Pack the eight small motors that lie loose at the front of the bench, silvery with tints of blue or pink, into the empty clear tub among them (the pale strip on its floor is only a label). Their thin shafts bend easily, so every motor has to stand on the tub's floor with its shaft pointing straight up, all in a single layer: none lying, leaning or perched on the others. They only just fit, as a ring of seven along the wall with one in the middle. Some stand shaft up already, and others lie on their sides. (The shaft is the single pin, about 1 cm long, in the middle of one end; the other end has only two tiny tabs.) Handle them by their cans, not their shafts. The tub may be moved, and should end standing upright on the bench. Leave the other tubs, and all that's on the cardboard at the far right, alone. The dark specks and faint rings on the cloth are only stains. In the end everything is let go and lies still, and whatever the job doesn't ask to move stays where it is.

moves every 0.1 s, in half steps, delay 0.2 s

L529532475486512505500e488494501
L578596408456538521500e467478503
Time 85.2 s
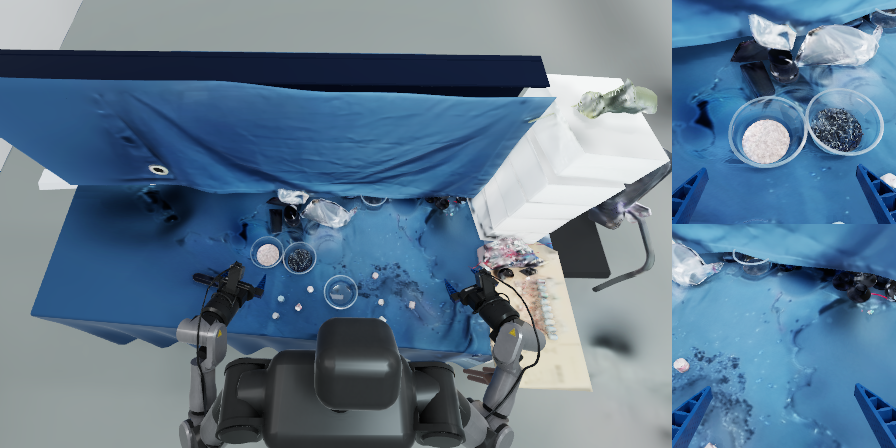C567 R609779318470559575594503535101e602754209 L429779323526557578595500469101e413759209

L596636342434556532500e451464505
L563604354445546527500e461468505
L522542430476520511500e482486503
L505506486
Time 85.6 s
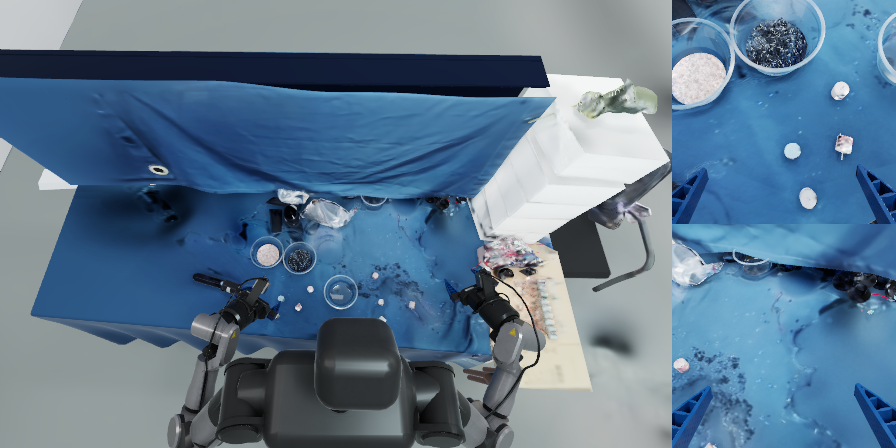C567 R609779318470559575594503535101e602754209 L443799302532582547583500444101e407755209

hold
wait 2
R462516489488482491500e515488504
R388556445461446472500e547458509
R354588390441422459500e566434515
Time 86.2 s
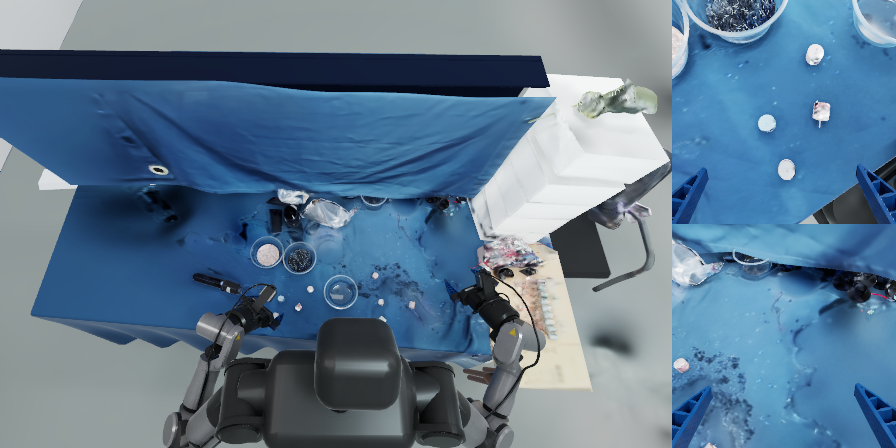C567 R608779318469560574593502537101e603753209 L444802296532586540580498440101e406753209

R396574386451436465500e552442513
R460534440477472483500e522472506
R494508485495494496500
hold
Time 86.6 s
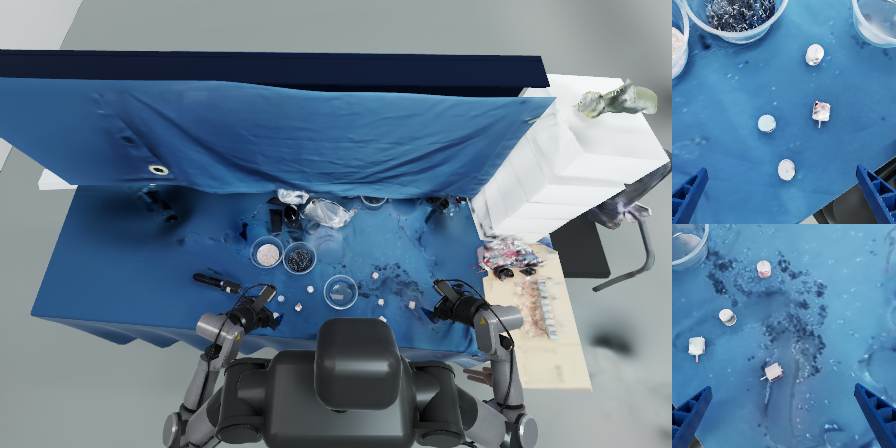C567 R587792300463586535570501571101e612744212 L444802296532586540580499440101e406753209

hold
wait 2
L504512499497506502500e496500511
L510540497492520506500e481498532
L511574492485538514500e467492555
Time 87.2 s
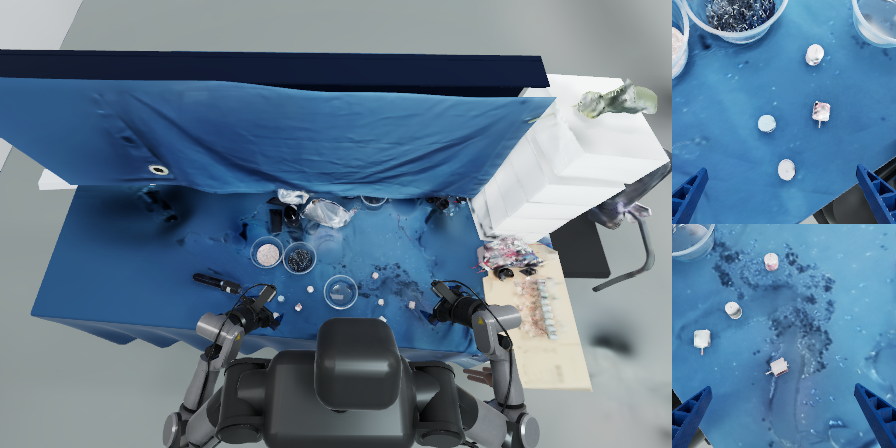C567 R586793299463587534569501572101e613743212 L444802296532586540580499440101e406753209

L500596483481546522500e459484571
L479598476481546525500e459478571
L462584473483540523500e468476560
L467554483489526518500e480484540
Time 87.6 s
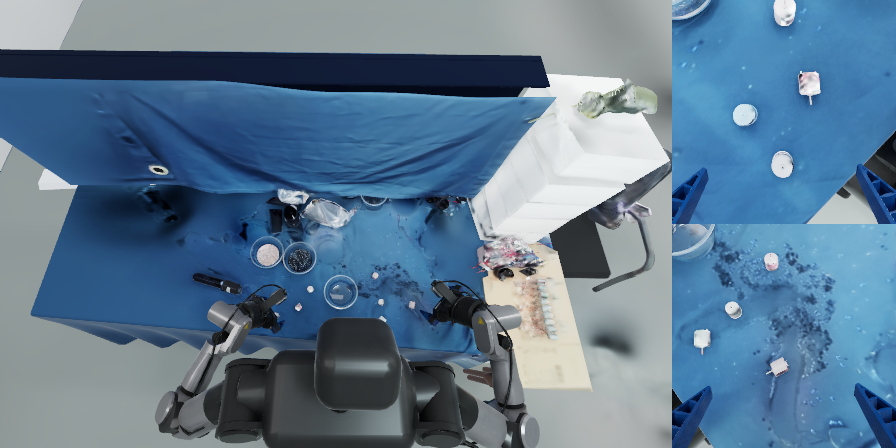C567 R586793299463587534569501572101e613743212 L445818293530593522561499421101e399751220

L484520495496510508500e492494519
L496502501
L498500501
hold
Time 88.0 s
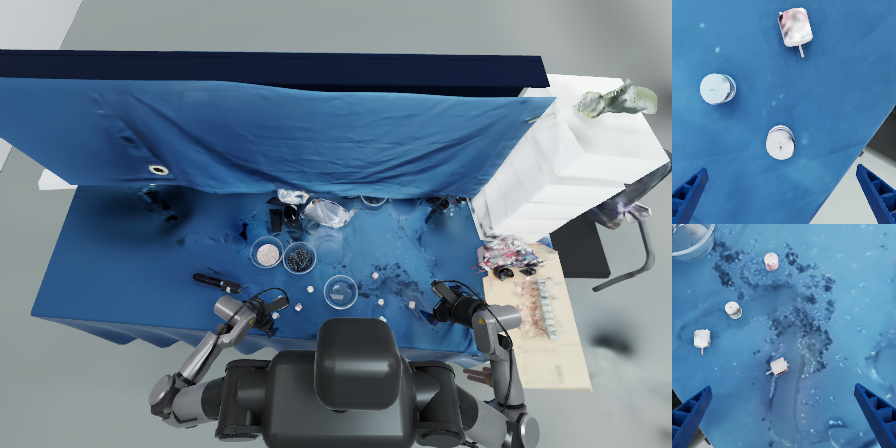C567 R586793299463587534569501572101e613743212 L440827290523597511548498412101e395748227

hold
L504502505500500500460
L508504507500500500460
L510504507500500500460e490490523
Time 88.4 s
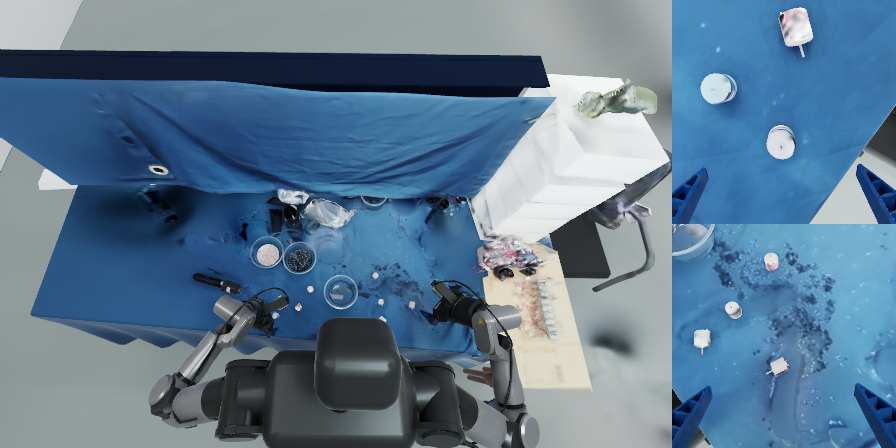C567 R586793299463587534569501572101e613743212 L440827290523597511548498412101e395748227

L511504504498500501473e487484525
L504514502498502501486
L501526502
L500530500
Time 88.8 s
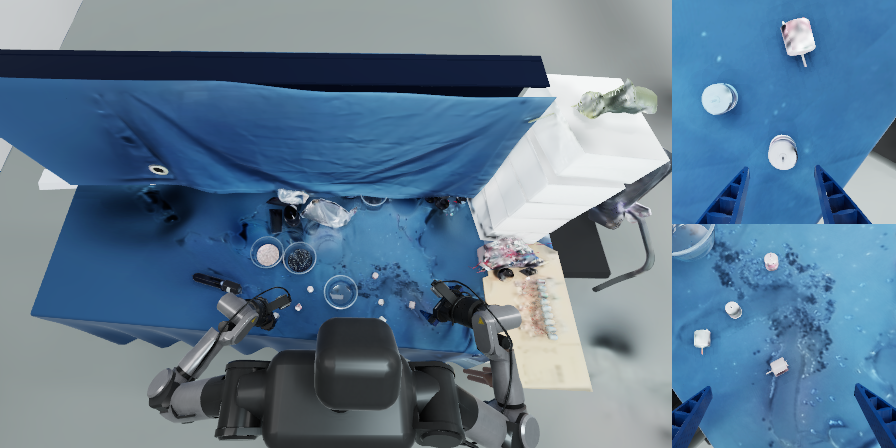C567 R586793299463587534569501572101e613743212 L442828291523597511548498412042e394747231

L503528500e500500507
L503528500e499500508
L497522500
L500518500
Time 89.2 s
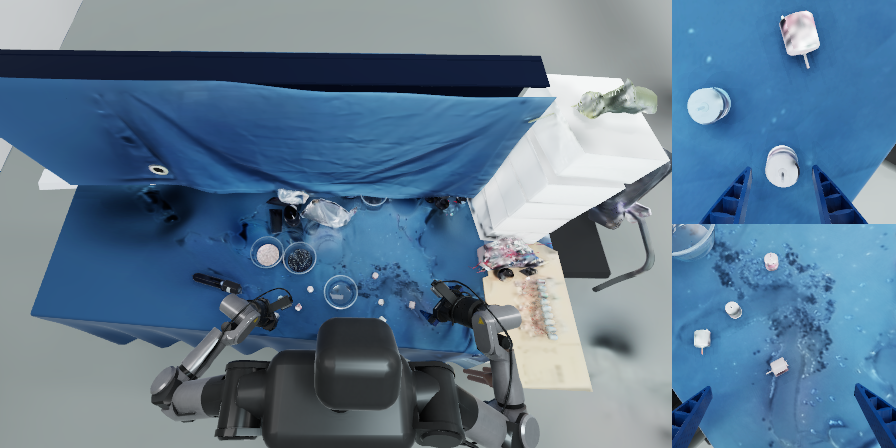C567 R586793299463587534569501572101e613743212 L442834291523597511548498412041e395748232

L501510502500500500473
L503502500500500500473
L501500502501500502486
L500500500500500500492
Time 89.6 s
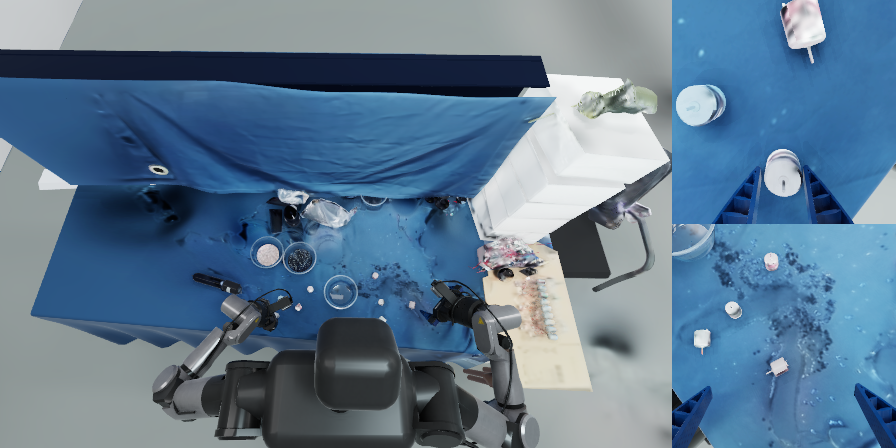C567 R586793299463587534569501572101e613743212 L441837291523597510548498412028e395749232

L502500499500500500492
L502500499500500500492
L500472500
L502444499
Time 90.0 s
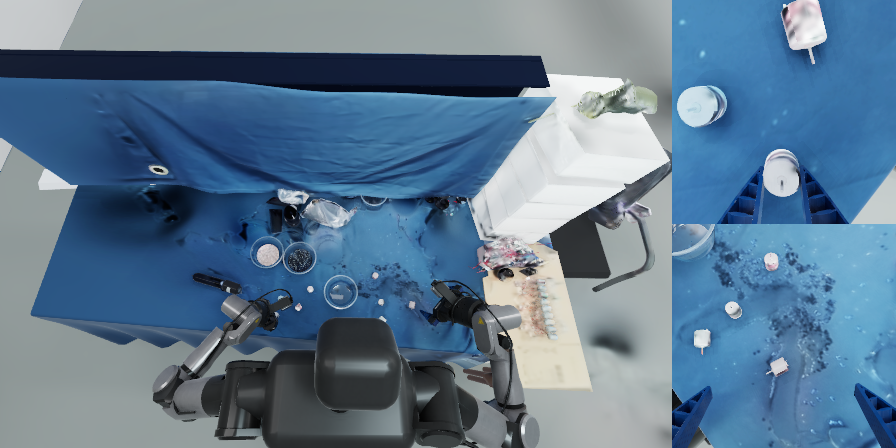C567 R586793299463587534569501572101e613743212 L441837292523597511548499412023e395748232

L516438511500500497490
L535444516501500494490e486480531
L544444525502500493490e489480541
L541444521501500494490
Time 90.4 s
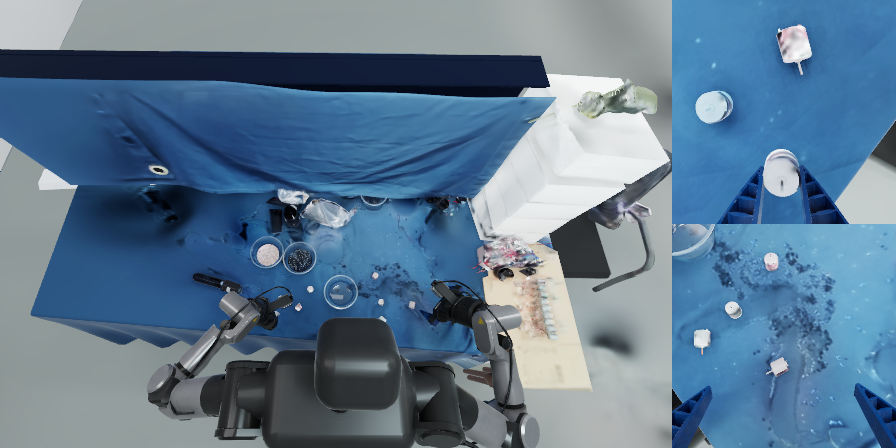C567 R586793299463587534569501572101e613743212 L444827292524596510549497413023e393746234

L525466513
L508490507
hold
Le495492504
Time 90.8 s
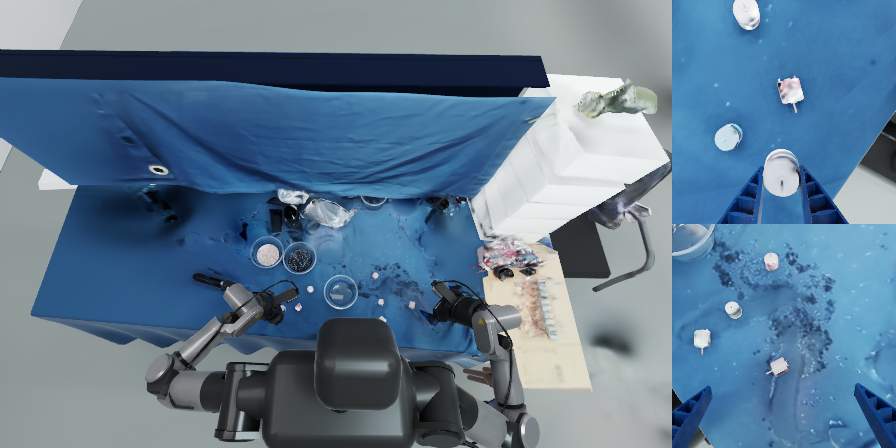C567 R586793299463587534569501572101e613743212 L451819295528596511549496413023e392744240

L508500504499500498490e502502503
L527502512499498496490e512514516
L556504520497496490490e519520535
L582504528496496488490e531524557
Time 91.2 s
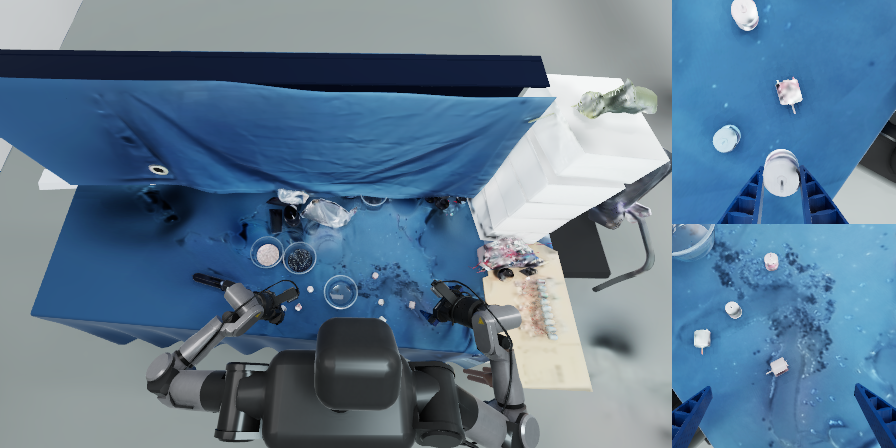C567 R586793299463587534569501572101e613743212 L452819296528595510549495413023e393744242

L602502535493496488490e542528576
L617498535493498490490e553524590
L623494530492502493490e561514600
L625492526495506496490e569502604
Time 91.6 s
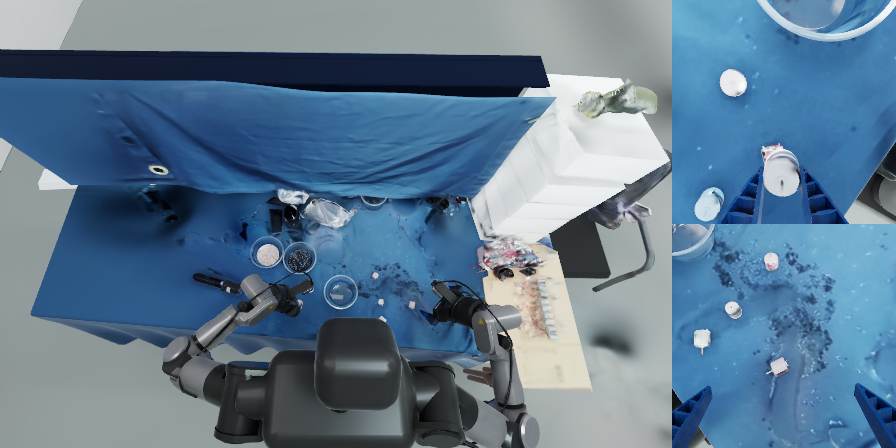C567 R586793299463587534569501572101e613743212 L470820301536593507552487416023e400749254

L617492522496506501490e575490602
L605490516499508506490e578480596
L588490513503508510490e578472586
L569492515504506512490e573466573
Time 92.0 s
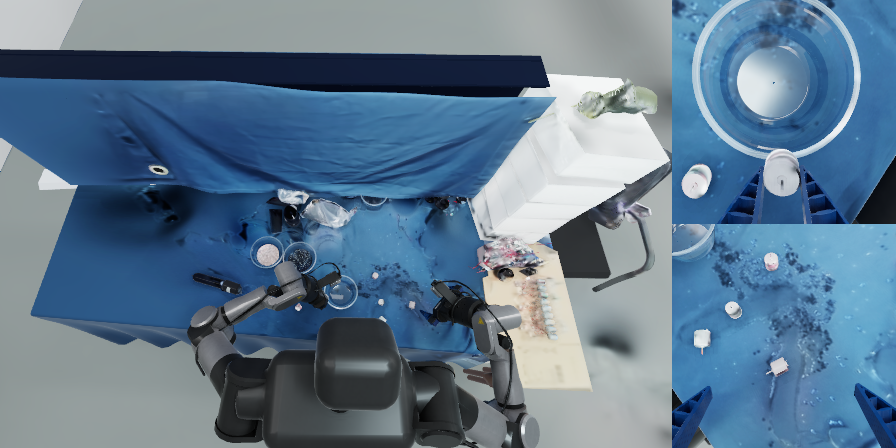C567 R586793299463587534569501572101e613743212 L495819306537593502550482415023e414750274

L551496514505506514490e562466558
L534496512506504511490e547472539
L518498507503502508490e527482522
L504500505e509492508
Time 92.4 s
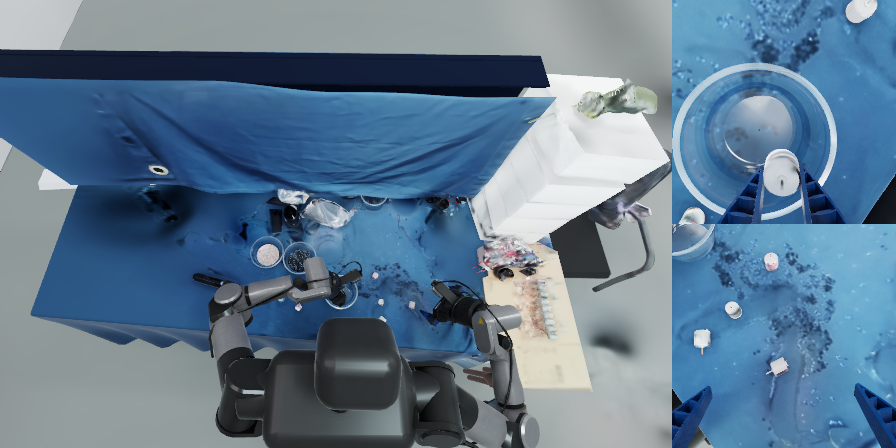C567 R586793299463587534569501572101e613743212 L508817308529596503548488413023e428744288

hold
hold
hold
hold
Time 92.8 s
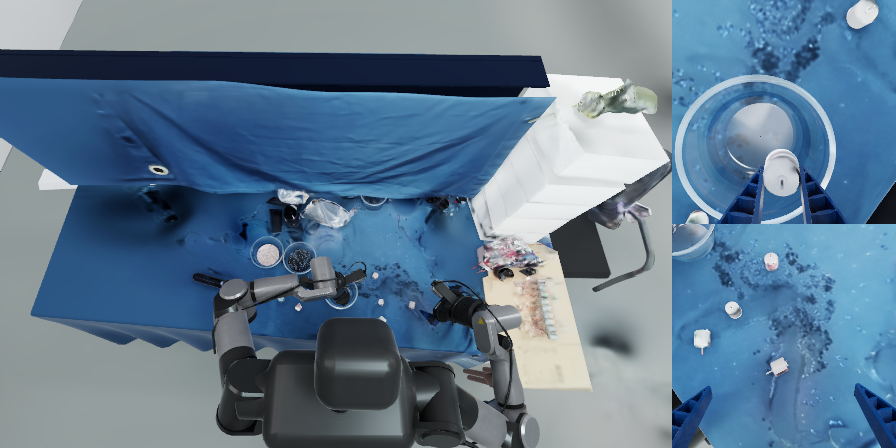C567 R586793299463587534569501572101e613743212 L510817309527596504548490413023e431742290

L504512502
L509522506
L512526506
L512526506e513494508
L514526505e513492510
L512524509
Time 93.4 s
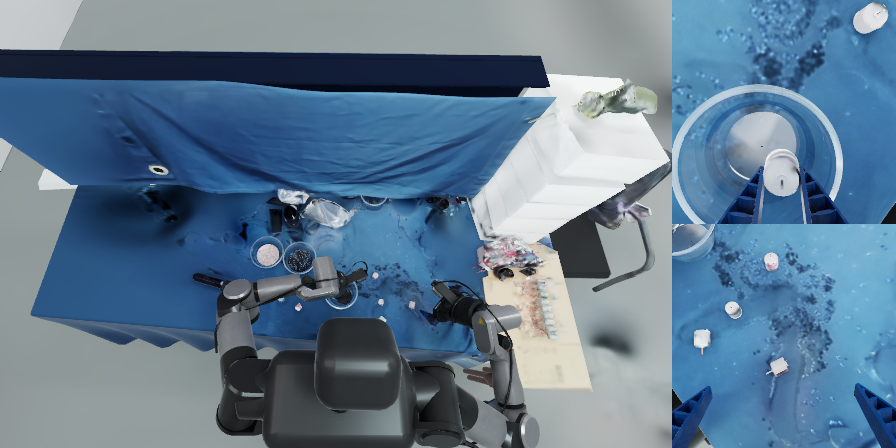C567 R586793299463587534569501572101e613743212 L511821310527596504548490413023e434743290

L513524508
L511520504
L506522501
L500528500
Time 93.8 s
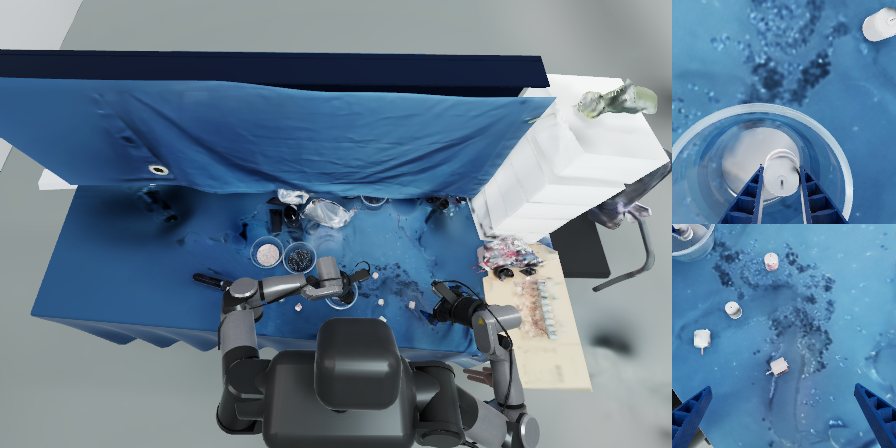C567 R586793299463587534569501572101e613743212 L514826312526596504548490413023e437743291

L499530498
L500530497
L500530497
L499522498
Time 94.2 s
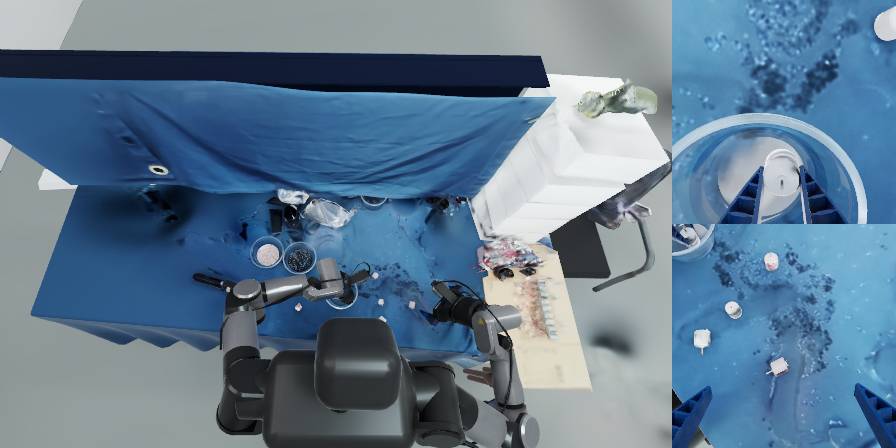C567 R586793299463587534569501572101e613743212 L514831312526596504548490413023e439745290

L499514498
L500510500
L502506499500500497514
L502502499500500497507
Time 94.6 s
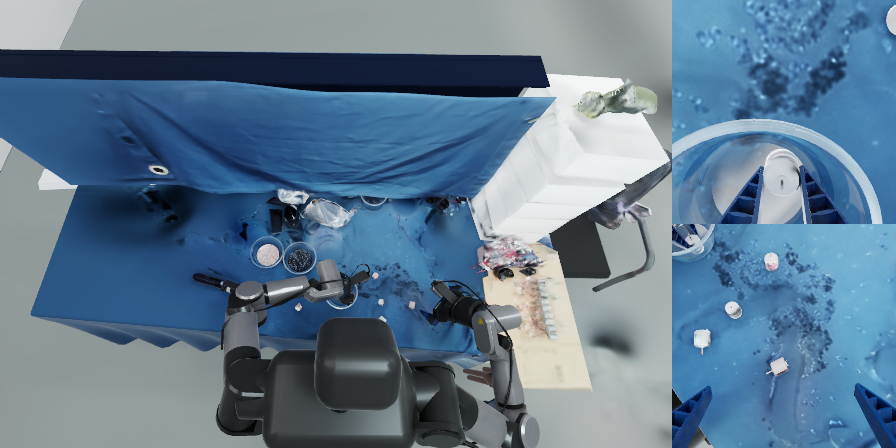C567 R586793299463587534569501572101e613743212 L514835312526596504548490413023e440747289

hold
hold
hold
hold
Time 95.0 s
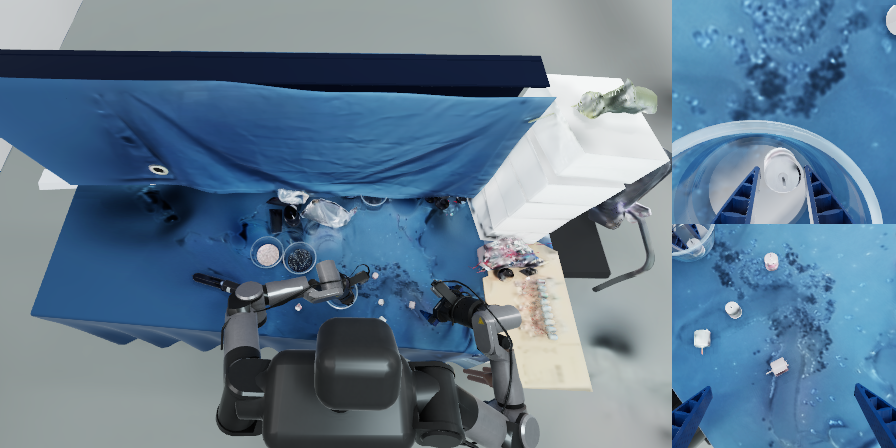C567 R586793299463587534569501572101e613743212 L515835312527596504548490413029e439747289

hold
L500472500
L500444500
L473422508500494503500
L444412512499488506500
L432410516499486506511
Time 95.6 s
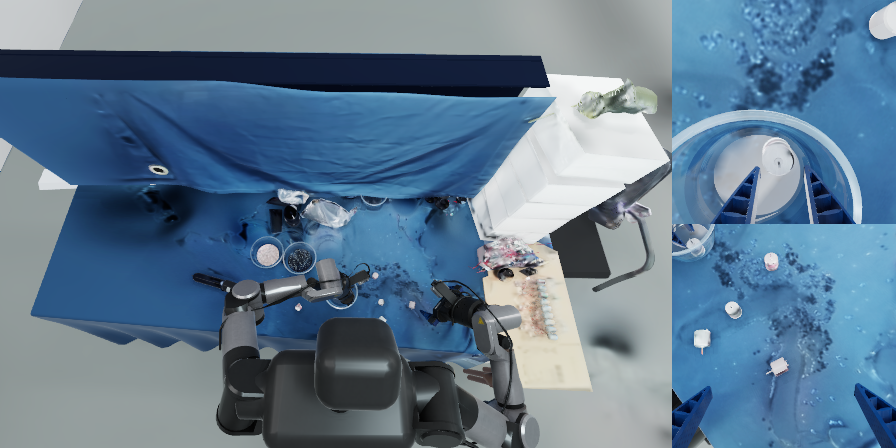C567 R586793299463587534569501572101e613743212 L514830311527596503548489413029e438745290

L434410515498488504511e443424518
L461446512500492503506e469444516
L489482508
L500500497
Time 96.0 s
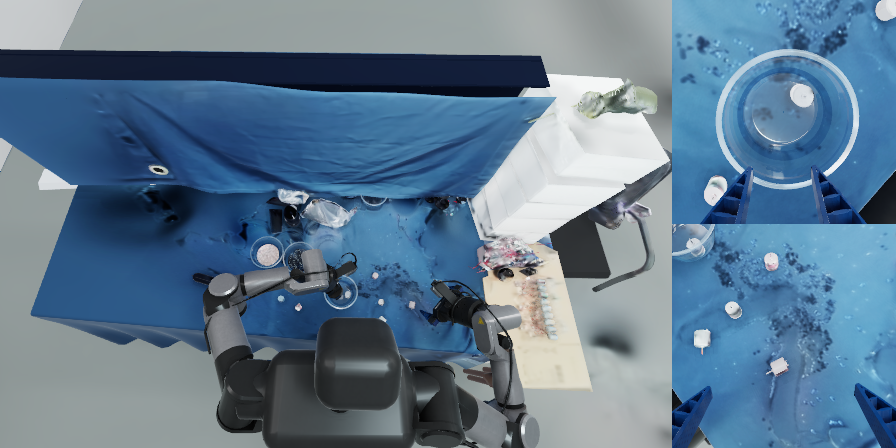C567 R586793299463587534569501572101e613743212 L501811314523597504557490418039e426734293

hold
hold
L478508501497494502500e490504493
L425530507495480506500e455516471
L354558506491464512500e417526440
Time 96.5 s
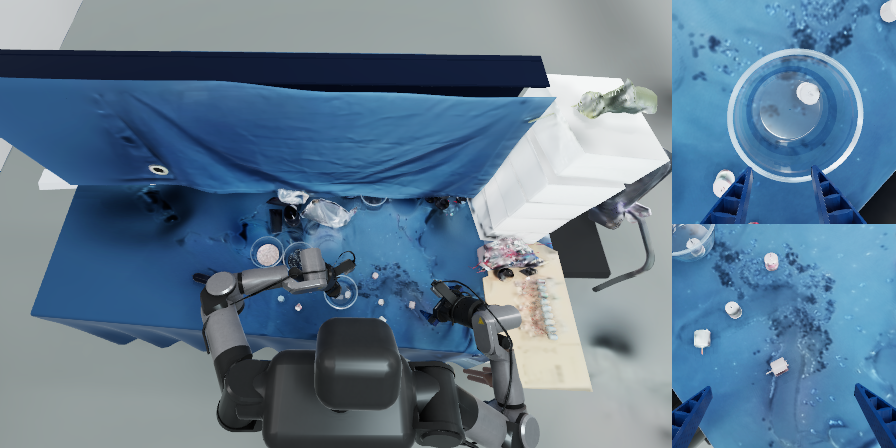C567 R586793299463587534569501572101e613743212 L500810314523597504557490419040e423732292

L300572488489454518500e396524416
L282570467488454524500e399514406
L307554453490462523500e419502416
L373530461493478518500e449496443
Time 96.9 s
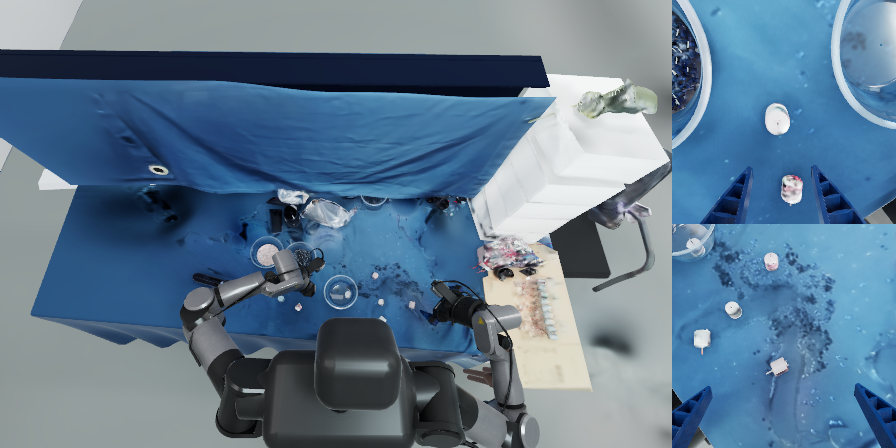C567 R586793299463587534569501572101e613743212 L474820315514599504574492434040e410735283

L448512481498492507500e480498477
L493502498
hold
hold
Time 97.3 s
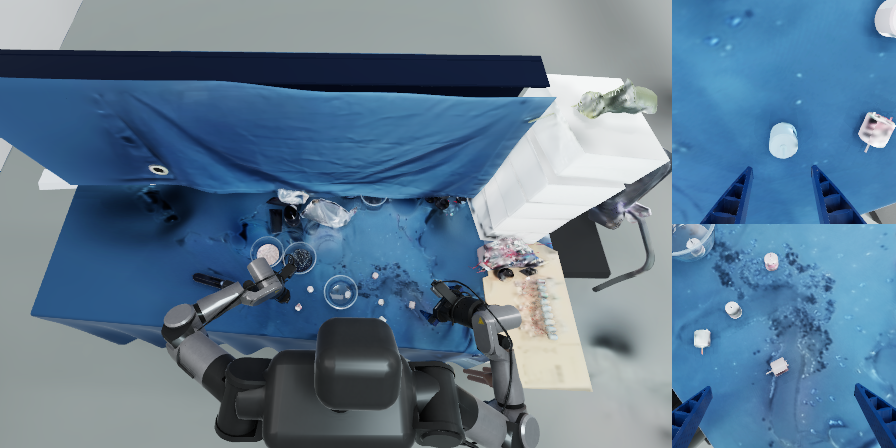C567 R586793299463587534569501572101e613743212 L446827308501600501585499448040e399735271

hold
L502512499
L502524499
L500520497
L500520497e506494511
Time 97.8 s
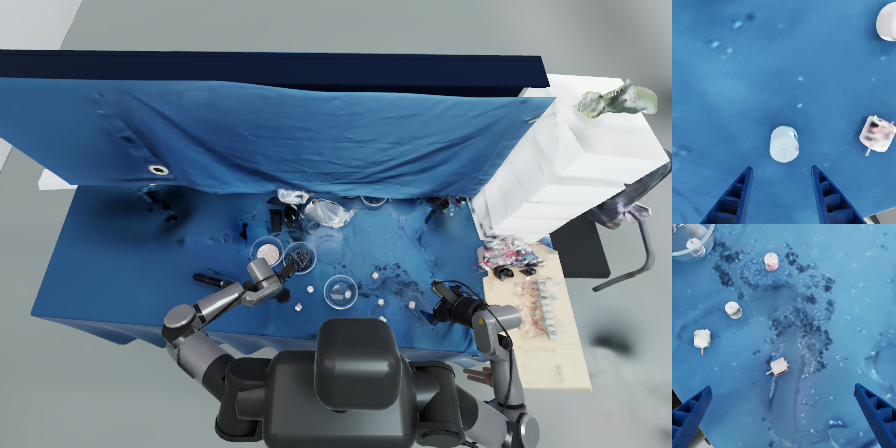C567 R586793299463587534569501572101e613743212 L446828309502600501586499448040e399736271

L502526499e507496512
L497528500
L498522501
L500516500
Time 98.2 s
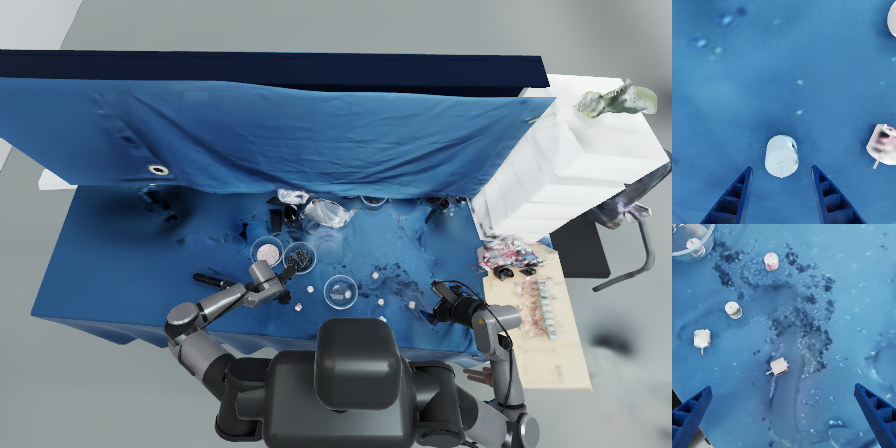C567 R586793299463587534569501572101e613743212 L446833308502600501586499448040e400736272

L500516500
L500510497500500500474
L500504497498500501474e502494506
L502502499498500501486e500494507
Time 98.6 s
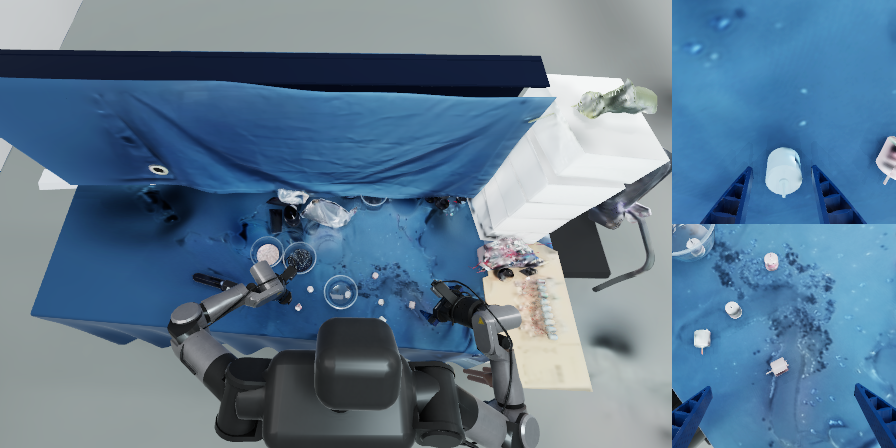C567 R586793299463587534569501572101e613743212 L446836309502600501586499448034e402738272

L499500498500500500492
L499500498500500500492
L499502498500500500492
L500472500
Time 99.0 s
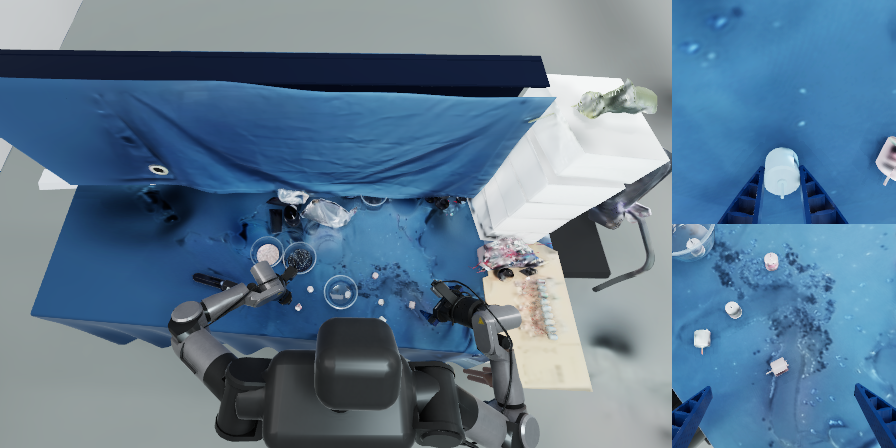C567 R586793299463587534569502572101e613743212 L446837308501600501586499448023e401737273

L500444500
L530438510500500497490
L558448511500498493490
L574450509500500490490
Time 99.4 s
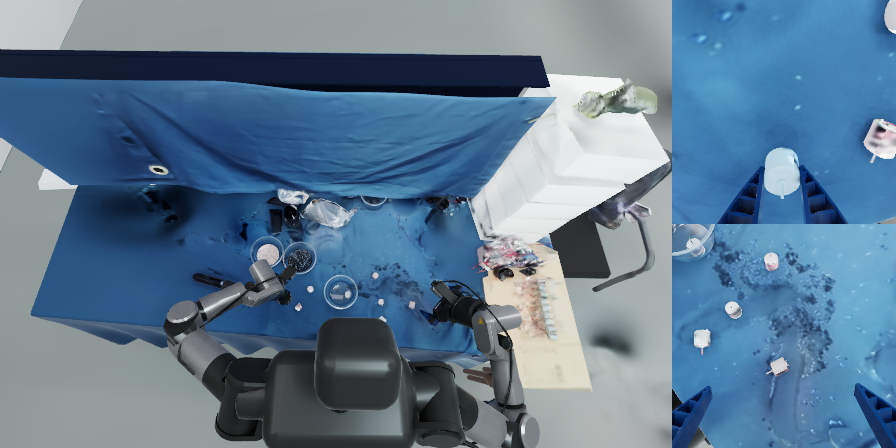C567 R586793299463587534569502572101e613743212 L447830308501600500586499449023e400734274

L573450510500500493490e523474540
L573450510500498493490e527466545
L570450512501500492490
L542470506
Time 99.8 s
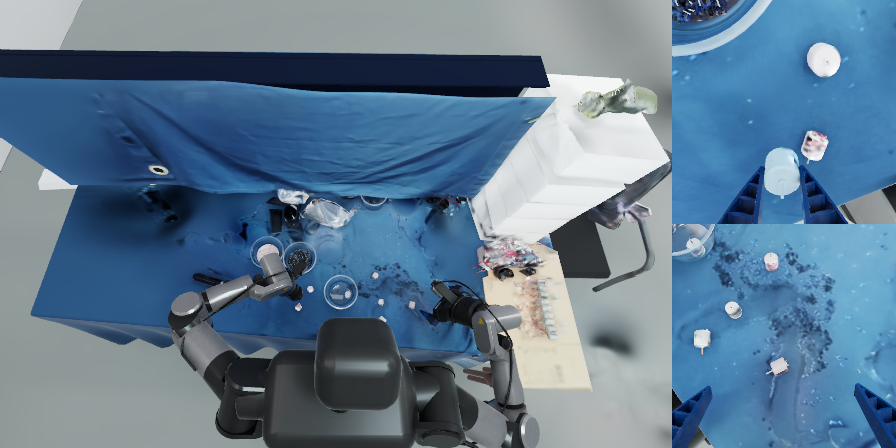C567 R586793299463587534569502572101e613743212 L461820309507600499587493451023e404731280

L512490503
hold
hold
L520502500499500498490e514504509
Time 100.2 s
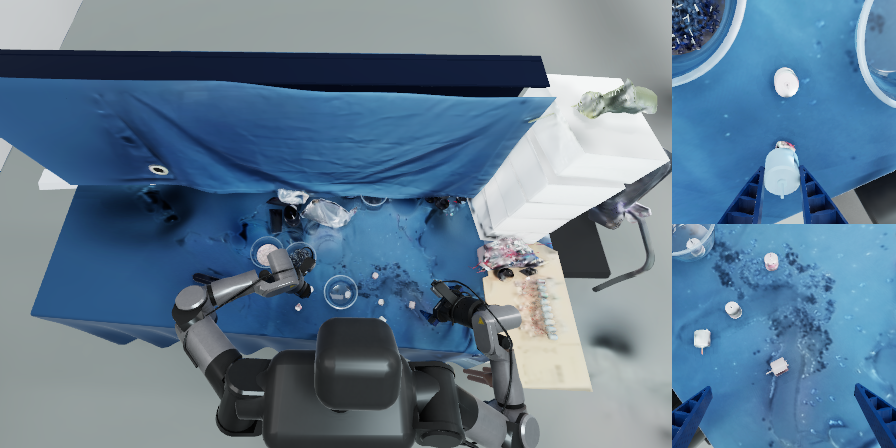C567 R586793299463587534569502572101e613743212 L468815310510599499586491450022e408729284

L566508498496500495490e545518526
L621514491494502492490e584530544
L653516480492504493490e611532551
L657512469494504495490e622526545
L632508465496506498490e609516531
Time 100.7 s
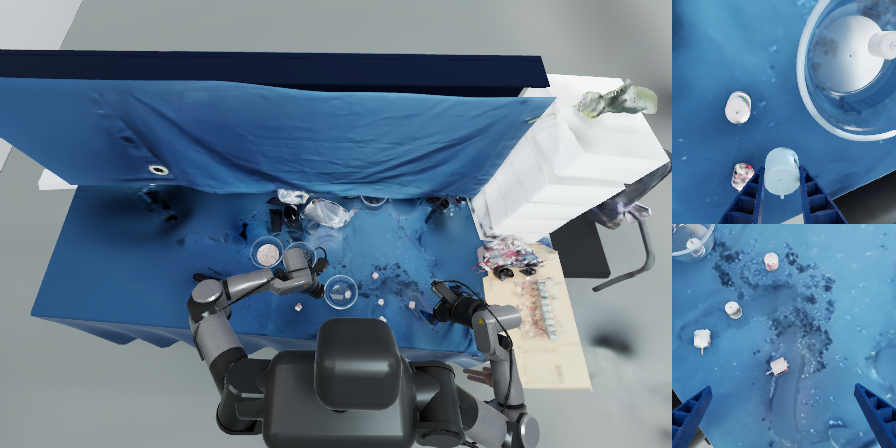C567 R586793299463587534569502572101e613743212 L485818308513599496586486451022e418733289

L583504477e573508517
L532500493e529502505
L504500499
hold
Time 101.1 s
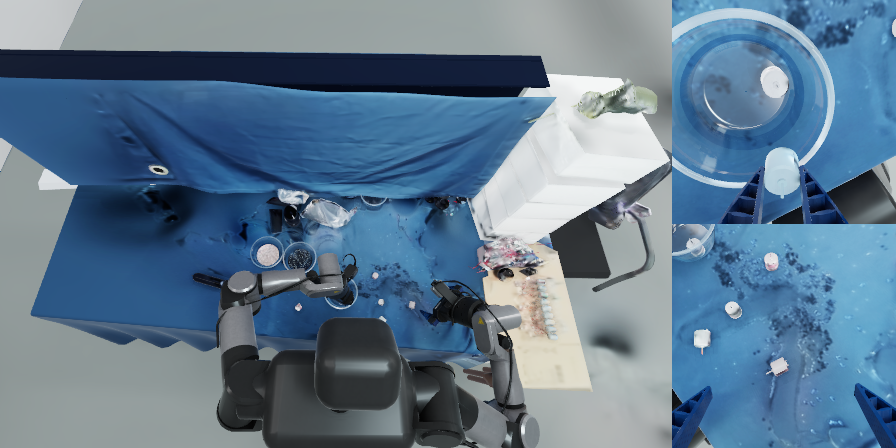C567 R586793299463587534569502572101e613743212 L508819303515599492584483449022e437737295

hold
hold
L502510506
L507522510
L510526510
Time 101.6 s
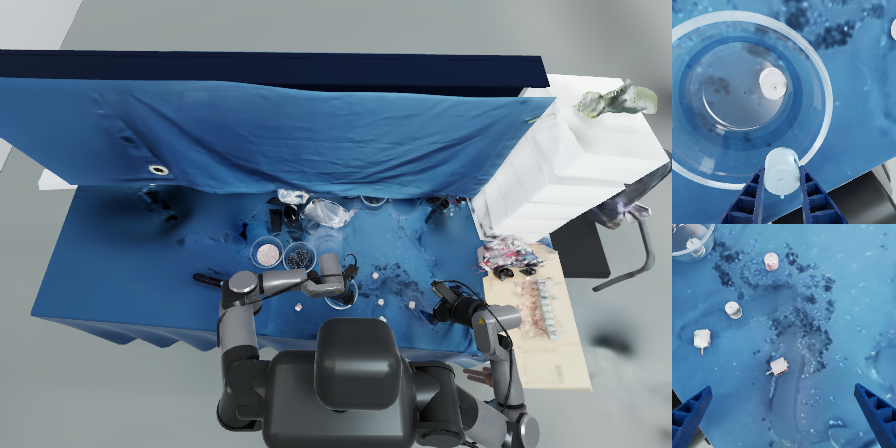C567 R586793299463587534569502572101e613743212 L508819303515599493585483449022e437737295

L509526508e516494505
L509526508e518492507
L506520511
L505522504
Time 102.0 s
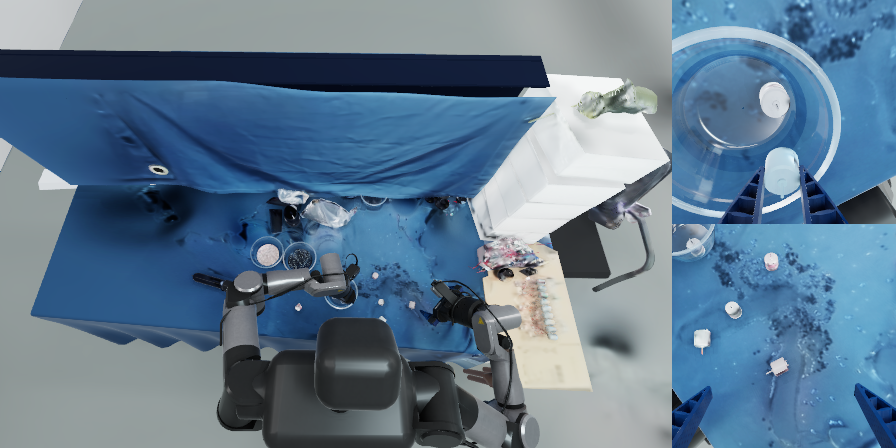C567 R586793299463587534569502572101e613743212 L510825305515599492585483450022e441738295

L503526500
L500530497
L499522498
L501520502
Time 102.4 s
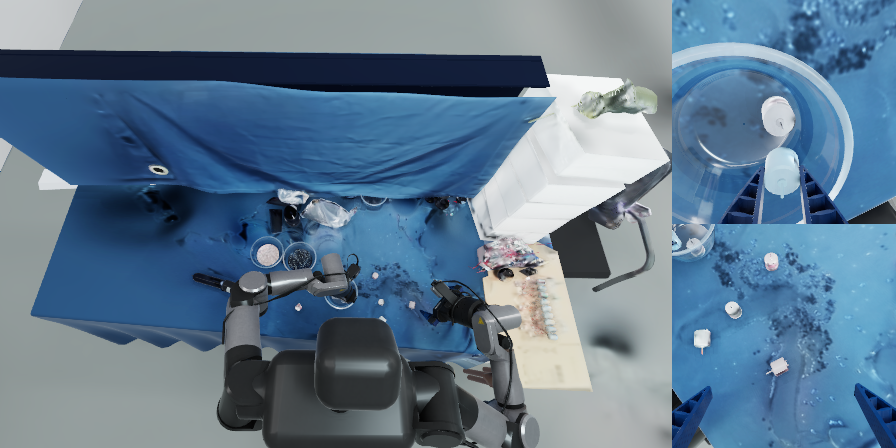C567 R586793299463587534569502572101e613743212 L511830306515599493585484449022e443739295

L502524506
L502520503
L502514503
L504506502500500500514
